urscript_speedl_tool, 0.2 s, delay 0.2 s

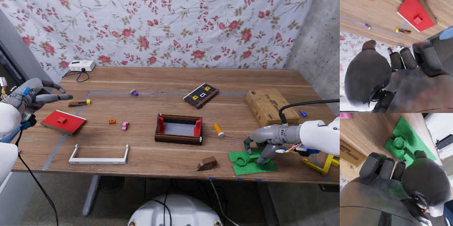R 308 583 321, 2 98 -21, 10 -21 -97, 34, tips -41 -139 236, -41 -183 237, -13 -139 139, 5 -143 129, 24 -149 124. L -384 409 478, 42 76 50, -79 4 61, 42, tips -59 142 226, -58 193 226, -25 148 130, -6 153 123, 13 163 111. Camera 617, -1 73 69, 100 1 0

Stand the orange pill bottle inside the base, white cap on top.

speedl(in_tool([0.000, 0.000, 0.000, 0.00, 0.00, 0.00]), a=5) # right
rq_move(156) # right
set_thumb([0.000, 0.000, 0.000]) # right
set_index([0.000, 0.000, 0.000]) # right
set_middle([0.000, 0.000, 0.000]) # right
set_ring([0.000, 0.000, 0.000]) # right
set_little([0.000, 0.000, 0.000]) # right
speedl(in_tool([0.093, 0.114, 0.009, -0.11, -0.02, -0.20]), a=5) # left
rq_move(120) # left
set_thumb([-0.003, -0.005, 0.001]) # left
set_index([-0.003, 0.007, 0.001]) # left
set_middle([0.000, 0.000, 0.000]) # left
set_ring([0.000, 0.000, 0.000]) # left
set_little([0.000, 0.000, 0.000]) # left
